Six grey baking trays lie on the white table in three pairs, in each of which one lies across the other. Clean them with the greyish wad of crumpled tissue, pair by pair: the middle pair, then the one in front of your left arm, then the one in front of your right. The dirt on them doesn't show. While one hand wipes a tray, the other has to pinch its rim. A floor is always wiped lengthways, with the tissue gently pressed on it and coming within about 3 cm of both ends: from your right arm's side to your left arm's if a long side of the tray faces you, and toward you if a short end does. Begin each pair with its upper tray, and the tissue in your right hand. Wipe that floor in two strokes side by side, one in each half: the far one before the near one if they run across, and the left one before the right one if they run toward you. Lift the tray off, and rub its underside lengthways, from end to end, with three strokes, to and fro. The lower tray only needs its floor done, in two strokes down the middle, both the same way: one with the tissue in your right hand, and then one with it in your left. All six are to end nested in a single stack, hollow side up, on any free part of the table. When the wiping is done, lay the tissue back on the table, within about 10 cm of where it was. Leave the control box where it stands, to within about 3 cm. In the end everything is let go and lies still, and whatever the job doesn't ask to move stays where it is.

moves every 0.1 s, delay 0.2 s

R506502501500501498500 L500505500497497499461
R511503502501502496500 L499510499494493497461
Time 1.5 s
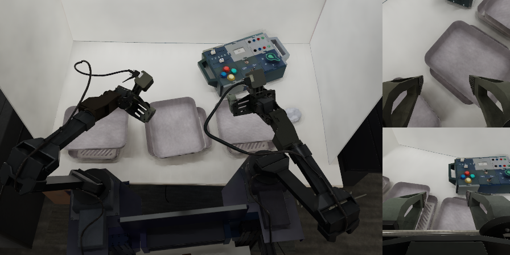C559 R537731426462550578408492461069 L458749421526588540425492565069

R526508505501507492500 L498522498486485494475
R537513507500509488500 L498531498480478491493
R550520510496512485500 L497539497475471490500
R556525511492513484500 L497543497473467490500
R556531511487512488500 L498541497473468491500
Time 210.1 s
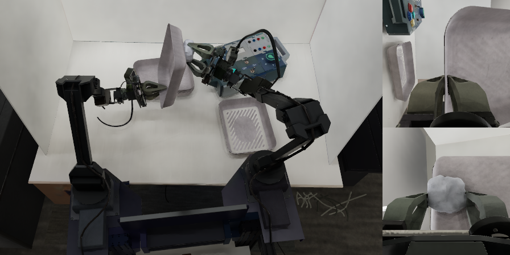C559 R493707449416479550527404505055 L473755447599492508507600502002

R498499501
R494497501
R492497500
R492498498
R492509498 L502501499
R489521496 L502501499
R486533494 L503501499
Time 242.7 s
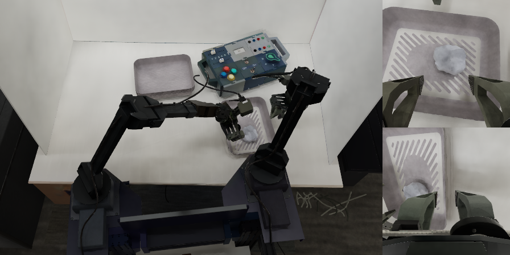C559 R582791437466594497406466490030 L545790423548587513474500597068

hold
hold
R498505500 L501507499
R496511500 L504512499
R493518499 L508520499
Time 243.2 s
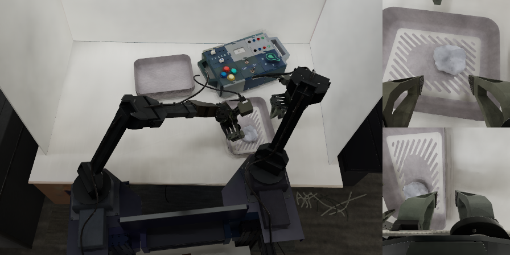C559 R582791437466594497407466489030 L545790423548587513474500597068

R490523497500499500500 L511529497
R488525495 L515531498
R487525494 L516529498
R489521493 L518522501
R491516494 L518517502
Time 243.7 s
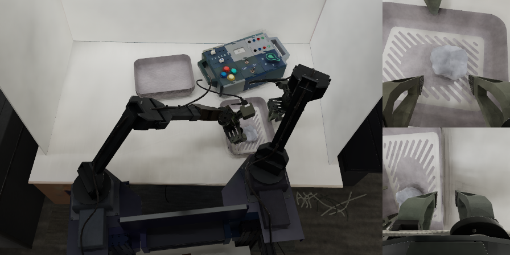C559 R580799438466594498406466489030 L549797423548587513474500597068

R493509495 L517513503
R494505495 L517510502
R494502494499499501470 L513510502
R494502494499499501470 L511509501
R496501495499499501483 L506509500
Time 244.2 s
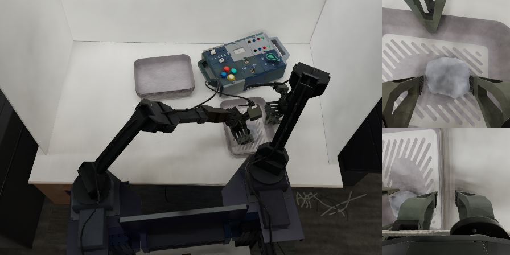C559 R579803438466594498406466489023 L556801425548586513474500597068

R497501495 L503507499
R496502495 L501507499500500501462
R497501496 L500507499500500501462
R498501497 L500508498499500501475
R498501497 L501507498499500501480
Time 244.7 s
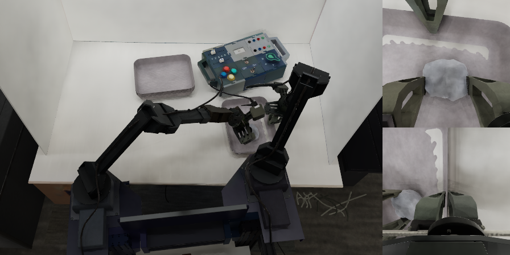C559 R578803438466594498407466488002 L558801425548587513474499597053

R497501496 L500507498499500501480
R497501497 L499506497499500501480
R497501497 L499505498
R498500497 L498506498
R497501496 L498505498
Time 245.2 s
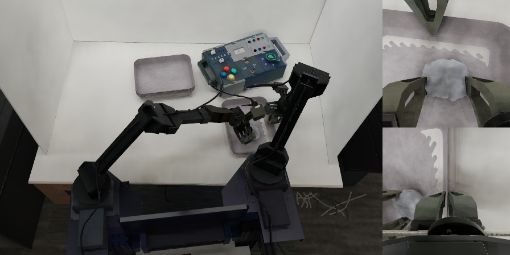C559 R578803438466594499407466488002 L559801425548587514474499597051

R497501496 L499505497
R497501496 L498505498
R497501497 L499505497
R498501497 L499504497
R498501496 L499504498
R497501496 L498505498
R497501496 L498505498
R498501497 L498505498
R497501496 L498504498
R497501497 L498506497
R498501496 L498505498
R497501496 L498499498
R497500497 L498491498
R498501497 L497483502
R497501496 L497472508
R498501497 L497472526500499500490
R498501497 L497474545501497499490
R497501497 L494480561502496498490
R497501497 L489492566502496499490
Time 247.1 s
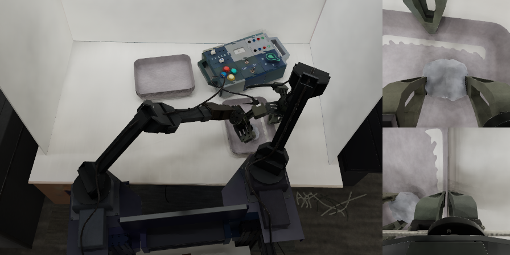C559 R578803438466594499407466488002 L558798426546588511475501597051

R498501497 L490500557501497499490
R498501497 L493500547
R498501497 L496503531
R497501496 L498506521
R498501497 L500507513
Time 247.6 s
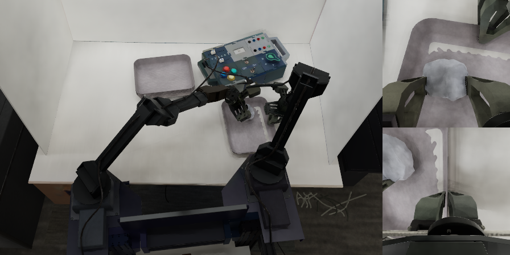C559 R578803438466594499407466488002 L555798448545588513471500596051

R498501497 L499504511
R498501497 L499499510
R498501497 L498498508
R498501497 L497498508
R498501497 L496497507
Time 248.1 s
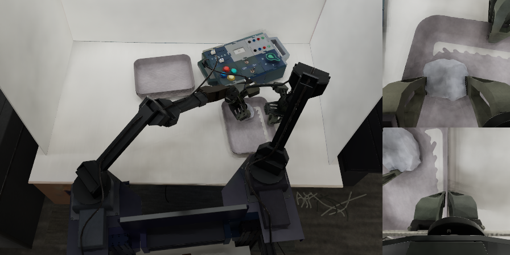C559 R578803438466594499407466488002 L555801451546588513472500596051

R498501497 L496498507
R498500497 L496497507
R498501496 L496499506
R498501497 L496499505
R498501497 L497498505
R498501497 L498498504
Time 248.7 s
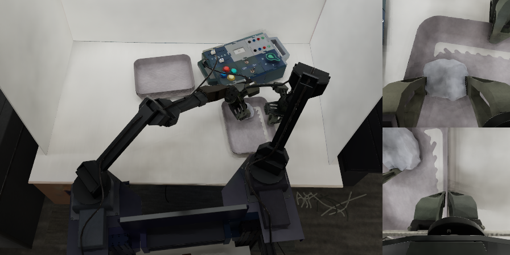C559 R578803438466594499407466488002 L555801452547587514472500596051

R498501497 L499499502
R498501497
R498501496
R498501497
R498500498 L501497499
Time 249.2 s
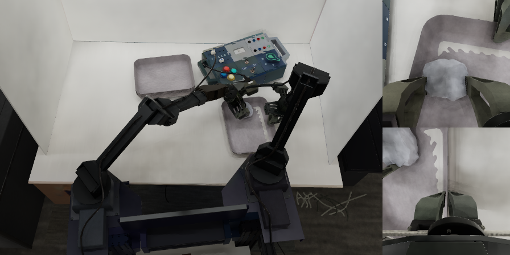C559 R578803438466594499407466488002 L554801453547587514471500596051

R498501497
R498501497
R498501497 L502498498
R498501497 L501498499
R498501497 L501498499
R498501497 L501498499
R498501497 L502498498
R498501497 L501498499
R498501497 L501499499
R498501497
R498501497 L501503500
R498501497 L501508500
R498501496 L501508500
R498501497 L500509500
R498501497 L500511497500501500490
R498501497 L500513495500502500490
R498501497 L502514479499507501490
R498501497 L502513465499511501490
R498501497 L502513466498509501490
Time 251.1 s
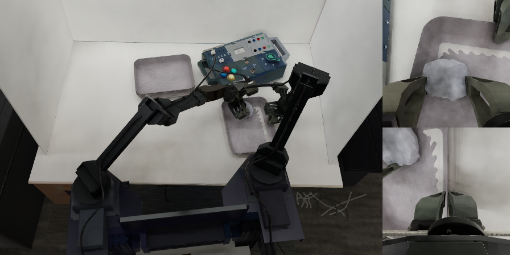C559 R578803438466594499407466488002 L555801453548586515472499596051

R498500497 L505512458498509502490
R498501497 L507514449497510503490
R498501497 L508513445498511502490
R498501497 L509514441498512502490
R498501497 L508513442498512502490
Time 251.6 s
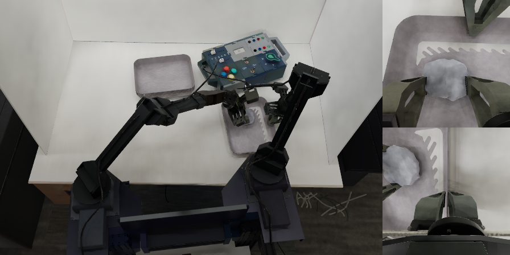C559 R578803438466594499407466488002 L555801444550586511483498598051

R498501497 L507513443497511503490
R498501497 L506513442497512503490
R498501497 L505515443498514503490
R499500498 L504514454498511502490
R499501498 L502514463498510503490
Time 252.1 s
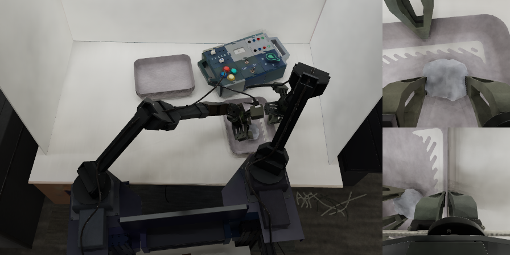C559 R578803438466594499407466488002 L559801424551586502499498600051

R498501496 L500514470498510503490
R498501497 L500512475498508503490
R498501497 L499511479498506503490
R498501498 L499502486498504502490
R498501497 L497494491498503503490
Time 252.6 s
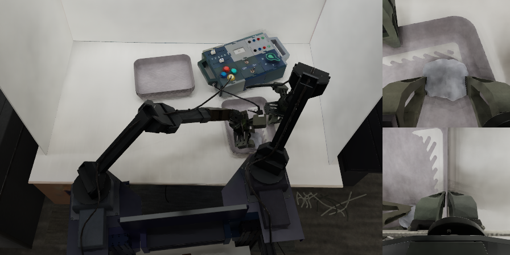C559 R578803438466594499407466488002 L561801416551586497510498599051

R499501497 L498486496498502502490
R498501497 L499478500
R499501498 L502480502
R498501497 L504488502
R498501497 L503495502
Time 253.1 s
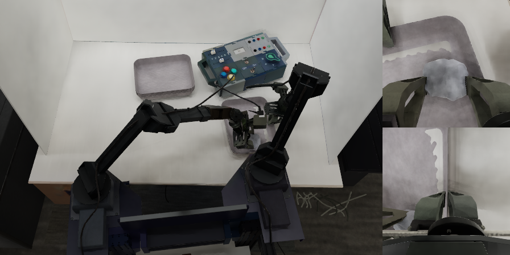C559 R578803438466594499407466488002 L559798414548587493514500599051

R499501497 L504499501
R498501498 L500500500500500500490
R499500498 L500500500
R498501498
R498501497
R498501497
R498501498
R498501497
R498501497
R499501497
R498501497
R498501497
R498501498
R498501497
R499501498
R498501498
R498501498
R498501497
R498501497
R498501497
R498501498
R498501497
R498501497
R498501497 L498494499
R498501498 L497487499
R498501497 L490469500
R498501497 L483456501500499499490
R498501498 L471457502500496497490
R498501498 L461467504499494496490
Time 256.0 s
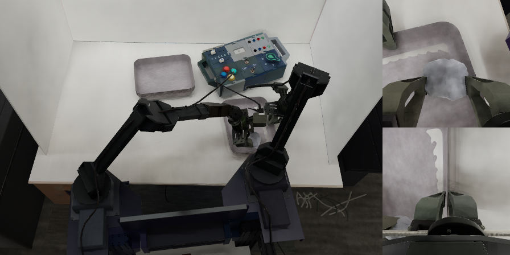C559 R578803438466594499407466488002 L557792412548587492516500599051

R498501497 L454480506499492496490
R498501497 L452488506499491497490
R498501497 L452497504500491498490
R498501497 L451503502500490499490
R498501497 L450512502500490501490
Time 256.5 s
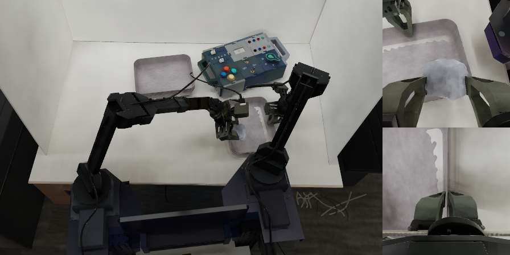C559 R578803438466594499407466488002 L542780413553585496508500600051

R499501498 L449518503499489503490
R499501497 L456525503498490503490
R498501497 L465527502498492503490
R499501498 L476527501498494503490
R499501498 L483525500498496503490
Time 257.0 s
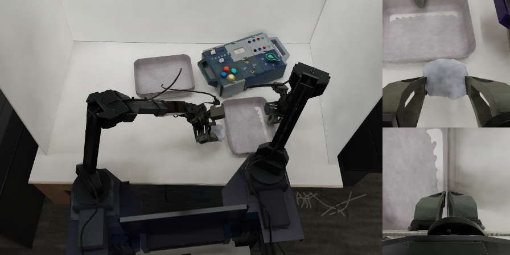C559 R578803438466594499407466488002 L520785414552585504494499600051

R498501497 L490526498498498502490
R498501497 L492528497497498502490
R498501497 L492530497497498503490
R498501497 L493530497497498503490
R498501497 L493529497497499503490
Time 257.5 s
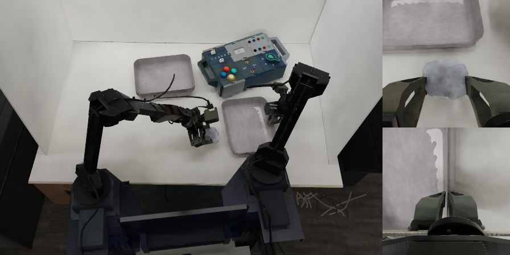C559 R578803438466594499407466488002 L516791415552585506490498600051

R498501497 L494529496497499503490
R499501498 L494526497498499503490
R498501497 L495522497498499502490
R498501497 L495517497498499502490
R498501497 L495514496497499502490
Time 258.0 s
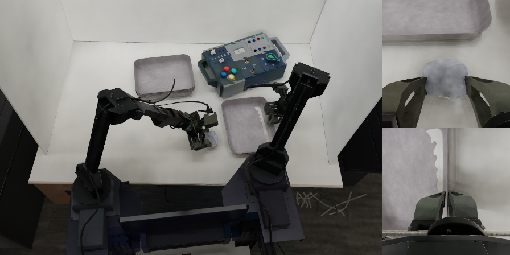C559 R578803438466594499407466488002 L516798415551586507490498599051

R498501498 L495513495497500502519
R498501497 L495513495497500502519
R498501497 L495512495497500502514
R498501498 L495511496498500502500
R499501497 L496509497
